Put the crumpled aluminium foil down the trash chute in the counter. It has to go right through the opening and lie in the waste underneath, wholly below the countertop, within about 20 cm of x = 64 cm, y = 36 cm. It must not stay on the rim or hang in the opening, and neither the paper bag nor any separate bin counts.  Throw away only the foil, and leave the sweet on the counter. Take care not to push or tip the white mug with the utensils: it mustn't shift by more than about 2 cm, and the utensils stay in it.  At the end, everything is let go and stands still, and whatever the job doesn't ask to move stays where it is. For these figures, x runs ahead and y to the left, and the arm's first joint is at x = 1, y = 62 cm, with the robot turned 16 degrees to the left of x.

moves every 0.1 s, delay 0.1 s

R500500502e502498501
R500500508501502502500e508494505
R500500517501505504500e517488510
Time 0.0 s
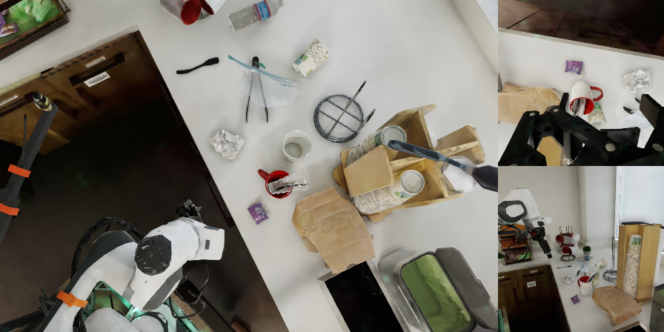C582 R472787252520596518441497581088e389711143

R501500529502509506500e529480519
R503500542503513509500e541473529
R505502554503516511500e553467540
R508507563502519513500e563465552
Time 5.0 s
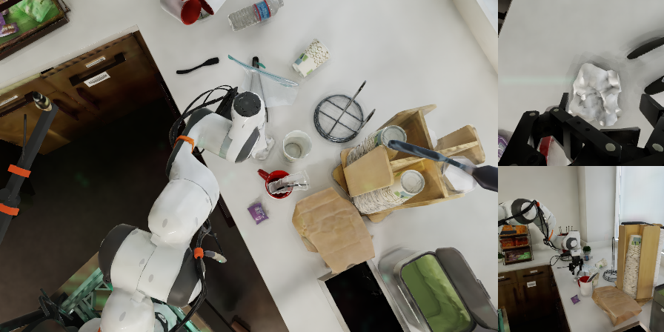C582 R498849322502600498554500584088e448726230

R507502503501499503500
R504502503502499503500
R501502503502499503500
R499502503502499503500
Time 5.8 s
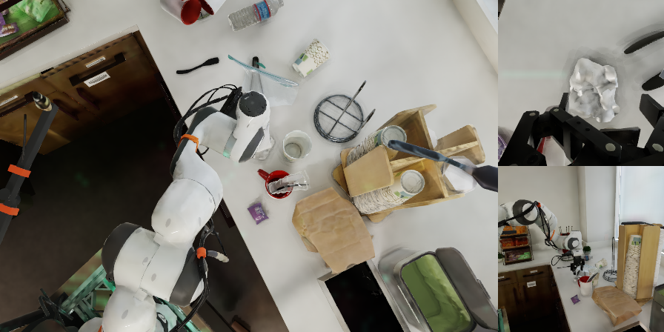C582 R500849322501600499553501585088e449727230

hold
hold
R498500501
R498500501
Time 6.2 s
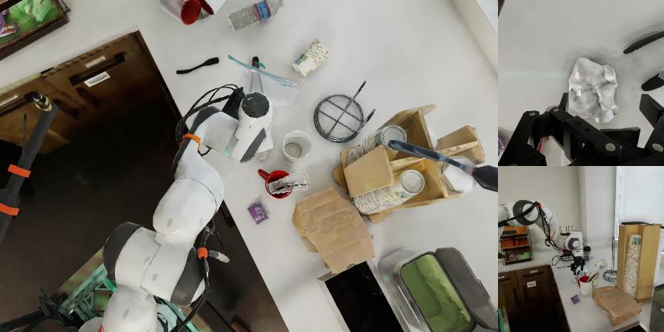C582 R500850322499600500553501585088e450727230

hold
hold
hold
hold
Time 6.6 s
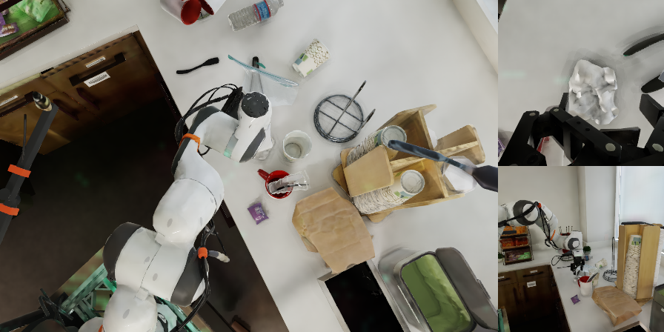C582 R500850322499600500552501585088e450727230

R499507496
R497514492500499499500
R497523492
R497528493
R498529495
R499525497
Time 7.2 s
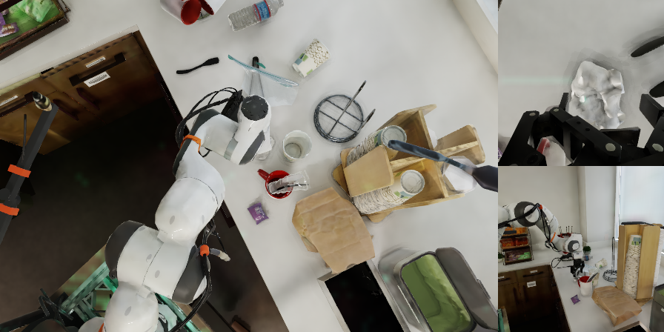C582 R499855321499600499552501585088e451729231

R500517498
R500513498
R501510499
R501509499
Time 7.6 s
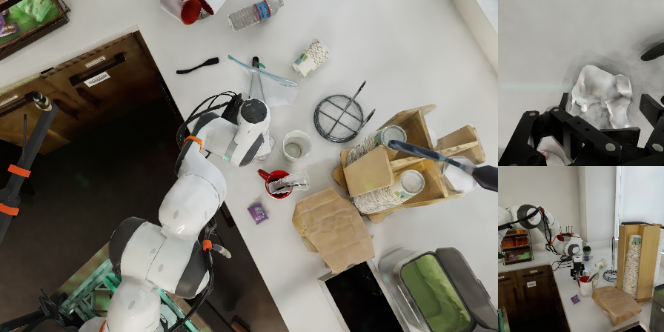C582 R499861320499600499552502585088e451731233

R500510499
R500511499
R500511499
R500509500
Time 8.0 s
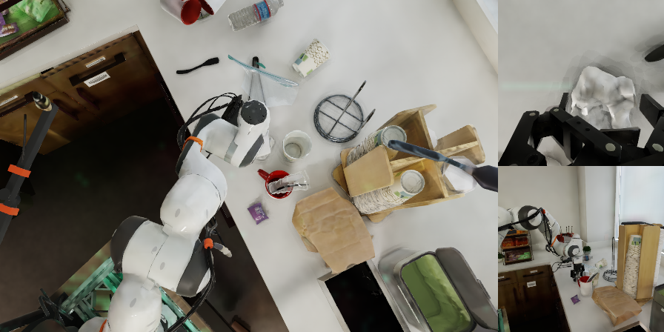C582 R499863320499600499552501585088e452732234

R500506500
R501503500
hold
hold
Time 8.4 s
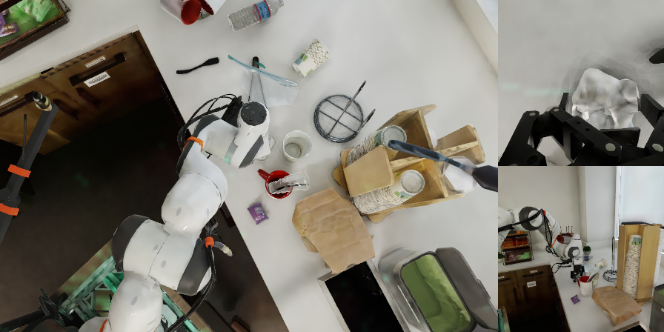C582 R499865320499600499552502585088e452733234

hold
hold
hold
R499501498
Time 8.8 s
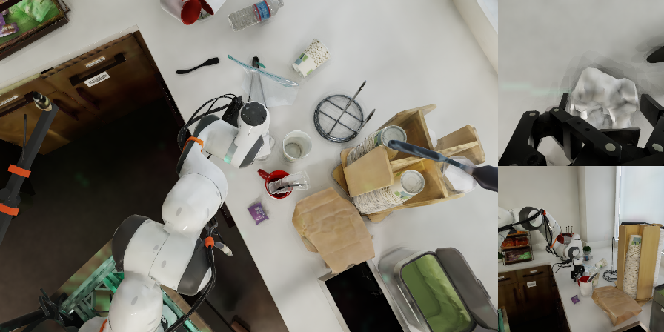C582 R500865321500600500552500585088e452733234

R499501498
R499500498
hold
hold
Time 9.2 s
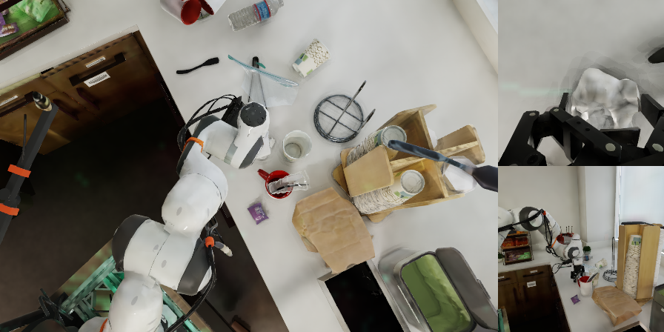C582 R499866320500600500552500586088e452733234

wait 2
R499499499500500500460
R499499499500500500460
R499499499500500500460
R499499499500500500460
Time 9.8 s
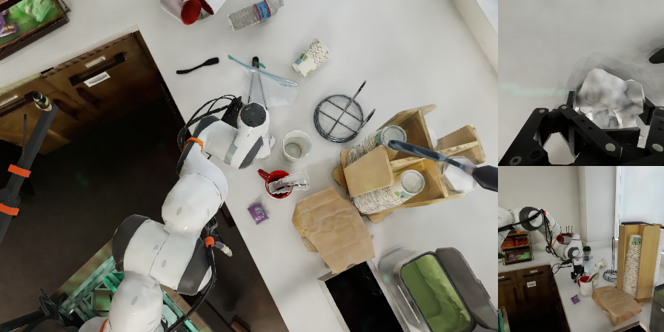C582 R499866320500600500552500586075e452733234

R499499499500500500460
R500499499500500500460
R500499499500500500460
hold
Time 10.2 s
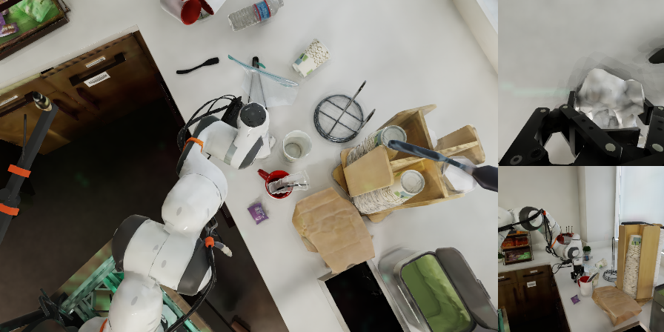C582 R499866320500600500552500586074e452733234

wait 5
R500486500
R500472500
R501452497
R501437493
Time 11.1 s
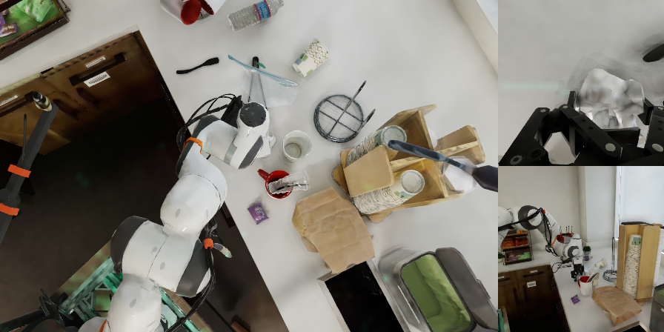C582 R500862321500600501552499586074e451731233

R503428486
R505425481
R510428474497497501490
R513432468497495500490
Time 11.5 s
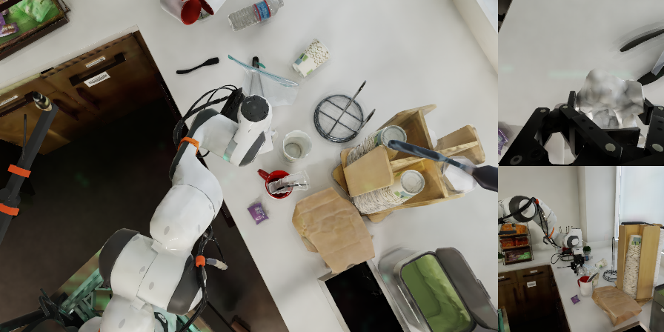C582 R501842321500600503552498586074e449722226

R518439461496494500490
R522444455496493500490
R523456453496493500490
R524465453497494499490
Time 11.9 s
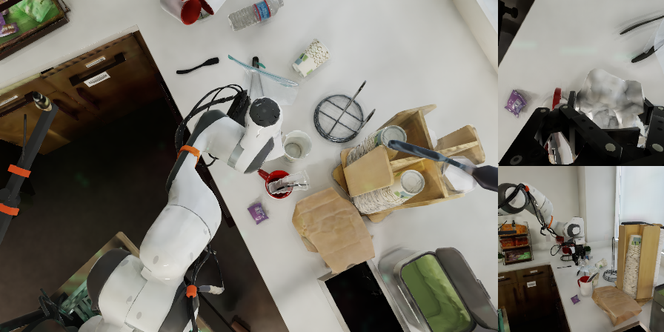C582 R506823312499600503546498589074e447713216

R522474455497494499490
R522481455496494499490
R522485454496494500490
R523488455496495500490
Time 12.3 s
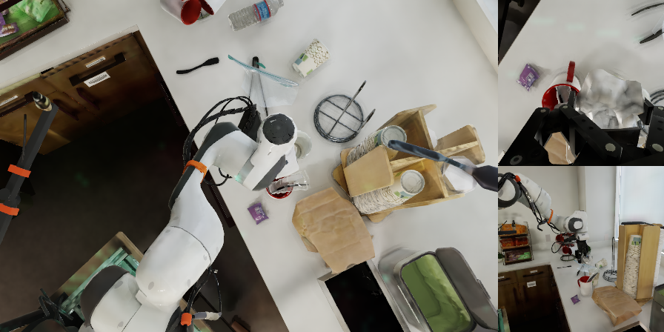C582 R513814300500600503541498591074e446708207

R524491454497495500490
R525493454497495500490
R524494455497495500490
R525497455497495500490
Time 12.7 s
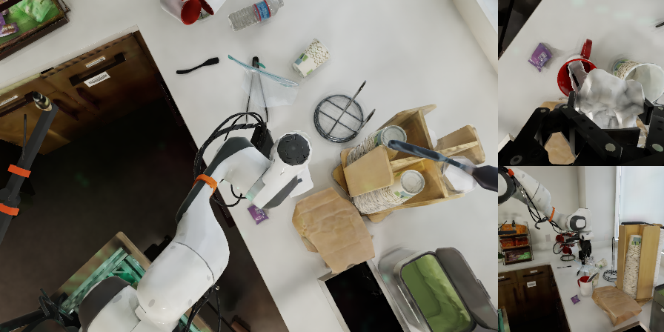C582 R520812288499600502536498593074e446706202

R525499455497495499490
R525500456498495499490
R526502456498494499490
R527504457498494499490
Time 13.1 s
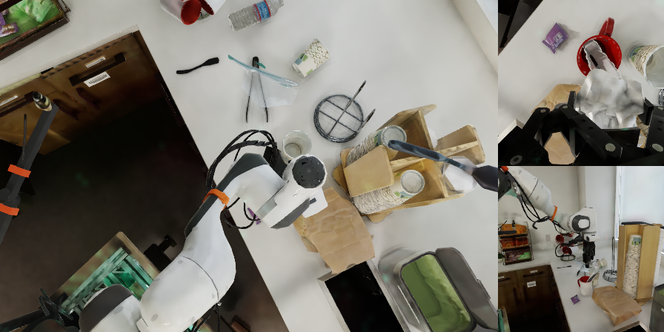C582 R527812276499600501532499595074e446704198

R528505459499495499490
R529507459499495498490
R529508460499495498490
R528508461499495498490
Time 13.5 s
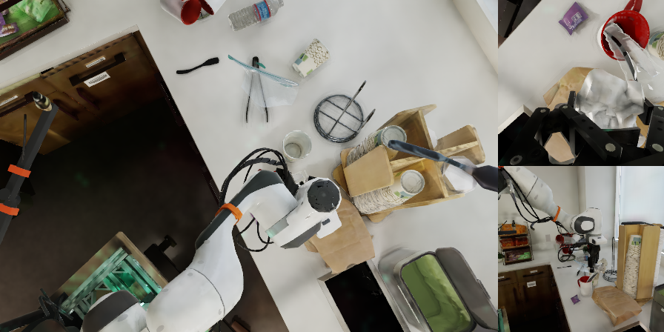C582 R535814263498600501527500596074e447704195

R528509461499495499490
R529510461499494499490
R528510462500495499490
R529512463500495499490
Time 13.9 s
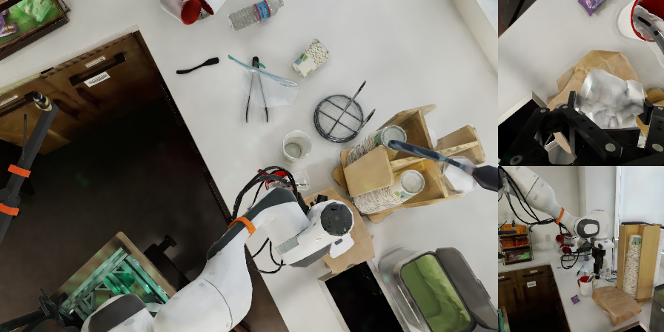C582 R542816251499600500521500598074e448704193

R530514463500495499490
R530516465500495499490
R531518466500495500490
R532520466500495500490
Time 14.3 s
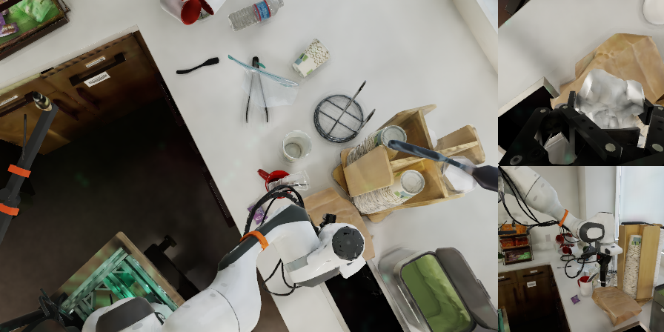C582 R548819239499600500516500599074e450704191

R532520467500496500490
R533520467500496499490
R534521467500496499490
R534520468500495499490
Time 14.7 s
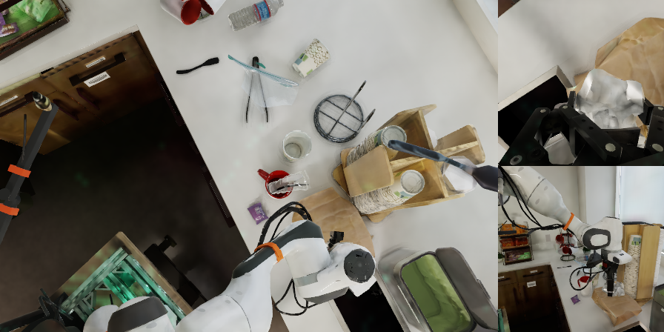C582 R555825227499600500511500599074e454705191

R534521467499495500490
R536522467499495500490
R537522468499496500490
R539523468499495499490
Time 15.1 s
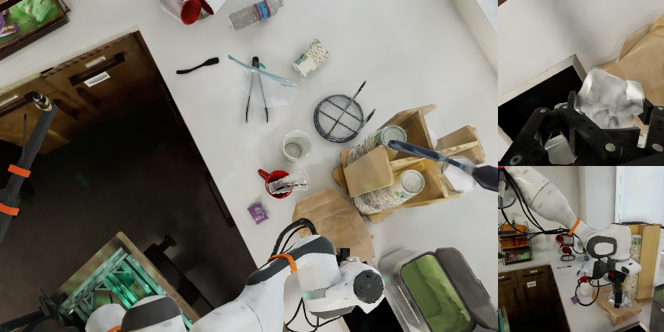C582 R560830216499600500505500600074e459708190

R539525468499495499490
R538525469499495499490
R538527469500495500490
R538529469500495500490
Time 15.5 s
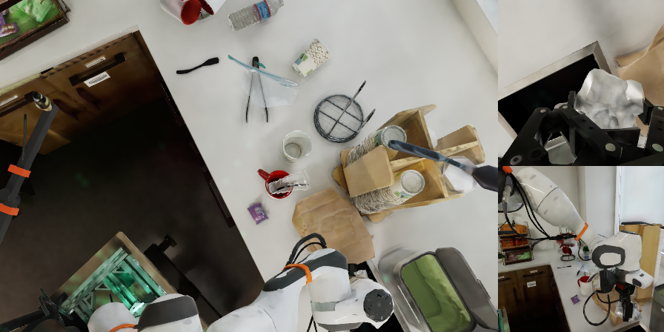C582 R567836206499600500500500600074e465711190

R538529470499495499490
R537533472499495499490
R536536475499495499490
R534536479500495500490
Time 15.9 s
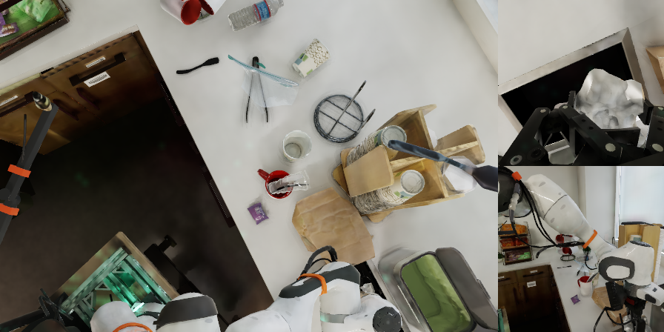C582 R573844195499600500495500600074e472716190

R529529486500496500490
R527526491
R524524494
R522522496
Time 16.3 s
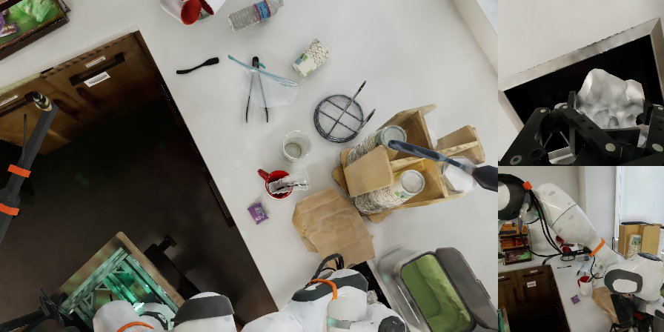C582 R577852189499600500492500600074e478721189

R520521497500498499490
R519519497
R519516498
R518515498
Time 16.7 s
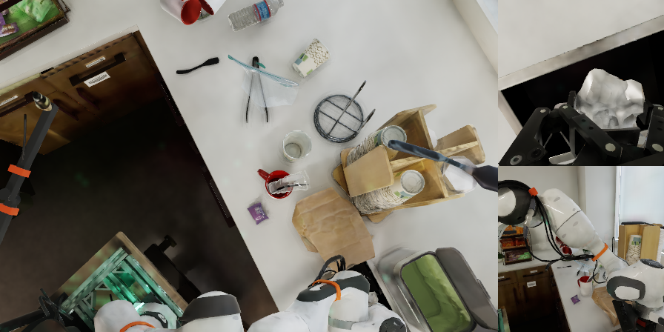C582 R579857187499600499490500600074e482724189

R518514498
R517514499
R517513499
R516511500
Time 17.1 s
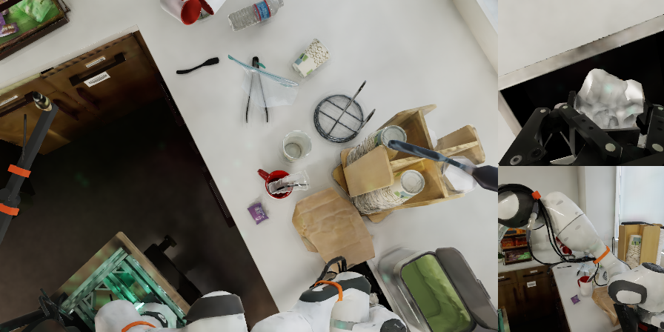C582 R580859186499600499490501599074e483726189

R515508501
R514507502
R514505503
R514505503
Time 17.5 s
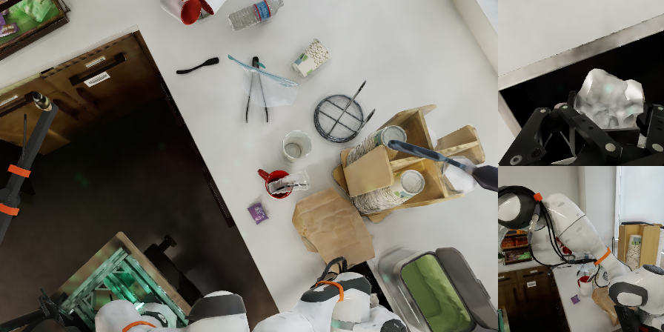C582 R581860186499600499490501599074e484727189

R513505502
R512505501
R508505501
R505503500
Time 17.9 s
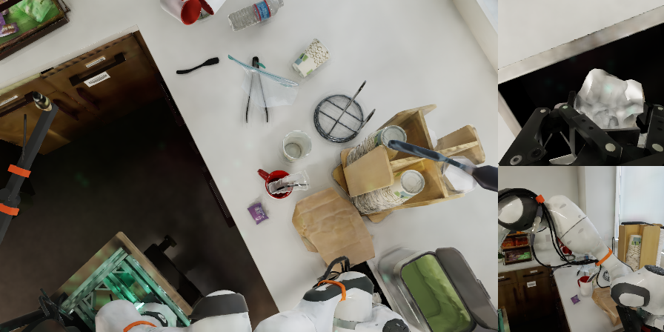C582 R583861186500600500490500599074e485729189

hold
hold
R498497501
R497497501
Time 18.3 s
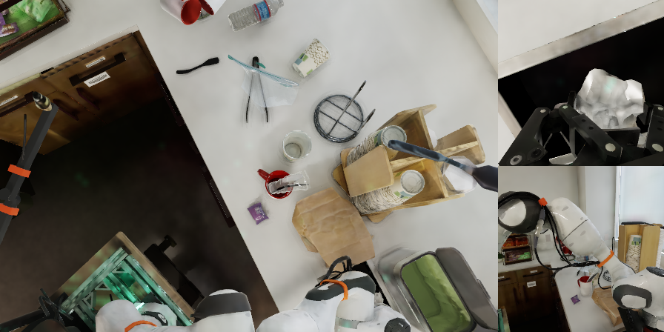C582 R585862186500600499490501599074e486730190

R496498500
R496498500
R496498500
R496498500
R496498500
R496498500
R496498500500499500515
R497498500500499500515
R497498500500500500515
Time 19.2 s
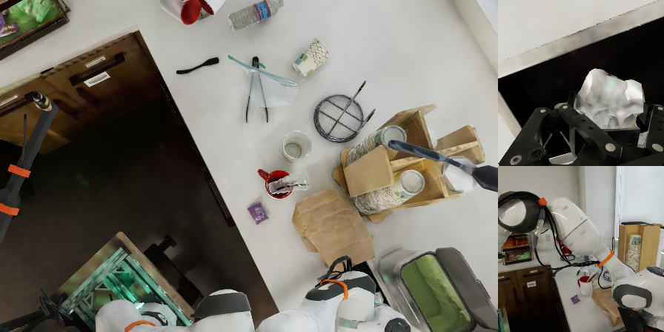C582 R585862186500600500490500599077e486730189

R497499500500500500508
R498500500
hold
hold
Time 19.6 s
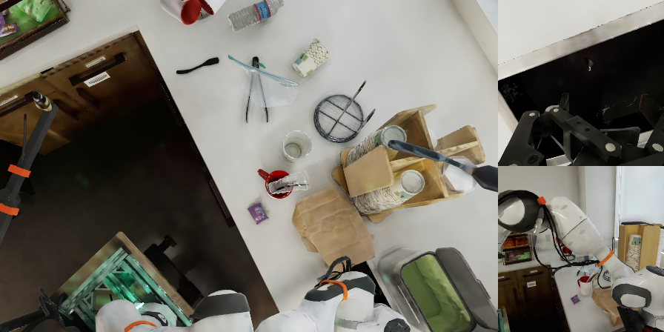C582 R584861186500600500490500599089e486729189

hold
hold
hold
hold
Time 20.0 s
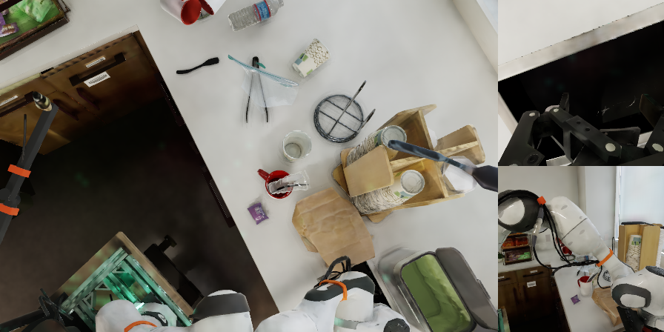C582 R584862186499600500489500599089e486729189

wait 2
R501485500
R501471500
R500450500
R498434498
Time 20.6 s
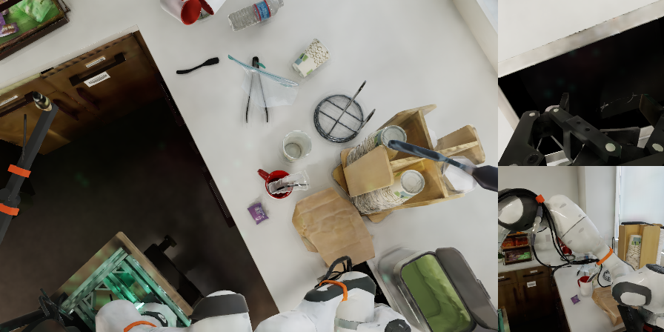C582 R585858187501600501489499599089e484728189

R496447496
R495466495
R494487495498501502500
R494501495497501502500
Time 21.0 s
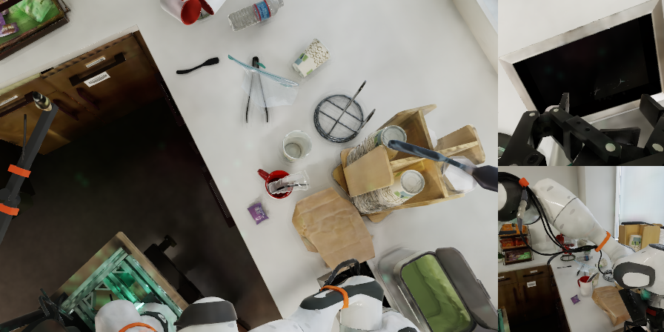C582 R585842188501600503488497599089e479721187

R495505494497501502500
R498504495497501501500
R501501497
R503500499
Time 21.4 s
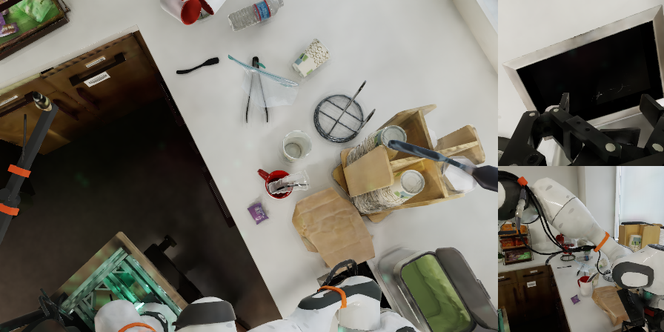C582 R583843186500600501489499599089e478721187

R503500500
R503500500
R503500500
R503500500
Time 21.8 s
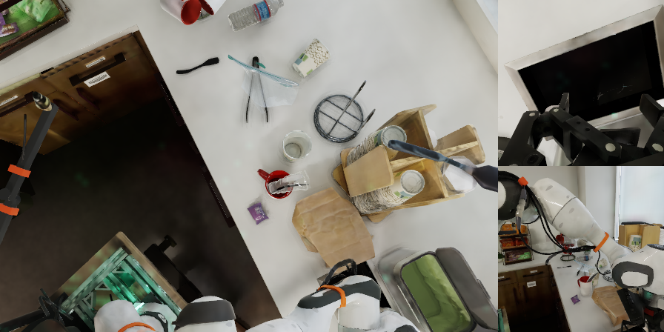C582 R583843186500600500489500599089e478721188

R503500500
R503500500
R502500500
hold
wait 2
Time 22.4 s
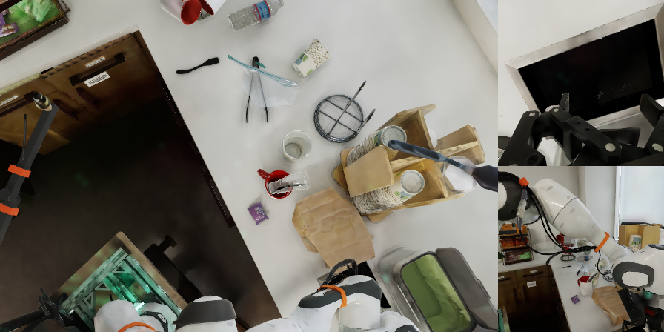C582 R584843186500600500489500599089e479721188

hold
hold
hold
hold
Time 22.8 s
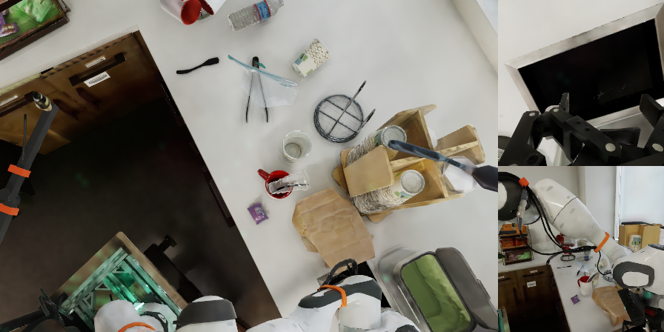C582 R584843186500600500489500599089e479721188

hold
hold
hold
hold
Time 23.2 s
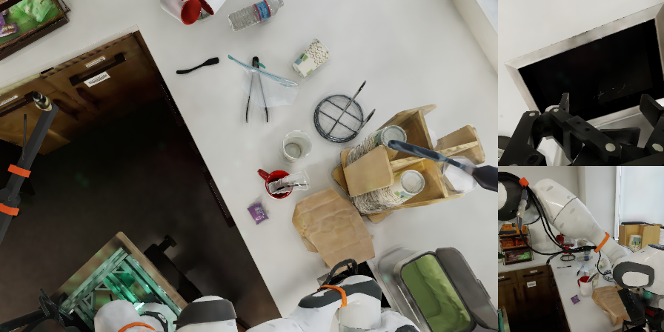C582 R584843186500600500489500599089e479721188

hold
hold
hold
hold
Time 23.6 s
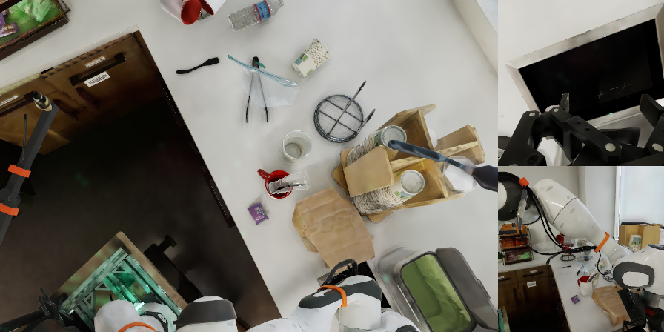C582 R584843186500600500489500599089e479721188

done
